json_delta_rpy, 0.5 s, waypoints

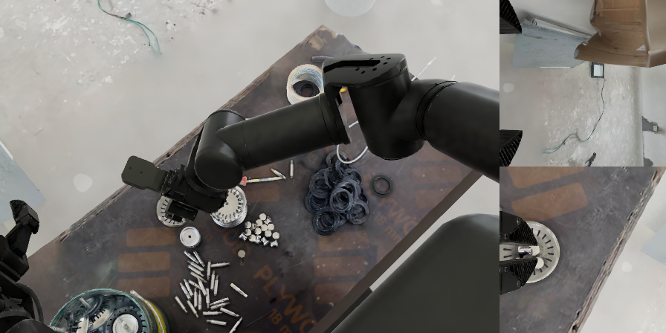R 436 -20 43, 30 15 -94, 42 -91 -1, 15. L 593 230 249, 81 -12 -57, -15 -99 0, 105. Camera 165 29 995, 21 -23 -95, -73 -68 0

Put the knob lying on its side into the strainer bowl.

{"right": {"position": {"x": 0.2, "y": 0.9, "z": 1.5}, "rotation": {"roll": 0.0, "pitch": -0.6, "yaw": 0.4}, "grip": 0.27}}
